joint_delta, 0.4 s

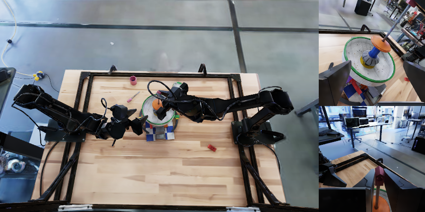R joints 5 89 70 1 42 13, 78 5 309, 61 75 -25, 77 -64 -1, 12. L joints -18 77 45 -3 -54 -58, 21 93 216, 61 -71 -35, -56 -70 45, 79. Camera -314 6 1024, 42 0 -91, 1 -100 1

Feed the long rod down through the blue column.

R500502484517500500488 L500500500500500500501
